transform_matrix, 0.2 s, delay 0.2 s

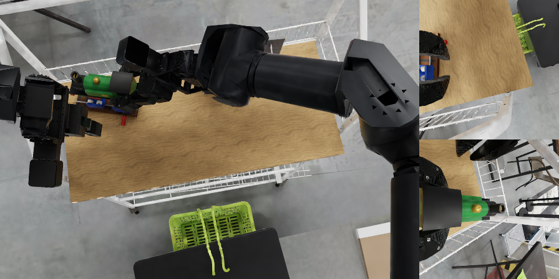R 564 103 135, 27 71 -65, 93 -36 0, 48. L 484 182 135, 10 -4 -99, 34 94 0, 30. Camera 205 -27 979, 23 -6 -97, -24 -97 0
right matrix: 0.233 0.933 0.274 0.564 0.608 -0.360 0.708 0.103 0.759 0.002 -0.651 0.135; gripper: 0.048
left matrix: -0.936 0.337 0.104 0.484 0.335 0.942 -0.036 0.182 -0.110 0.002 -0.994 0.135; gripper: 0.030

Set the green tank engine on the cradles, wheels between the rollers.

right matrix: 0.225 0.934 0.277 0.567 0.602 -0.357 0.714 0.108 0.766 0.006 -0.642 0.137; gripper: 0.004
left matrix: -0.936 0.336 0.104 0.484 0.334 0.942 -0.036 0.182 -0.110 0.001 -0.994 0.135
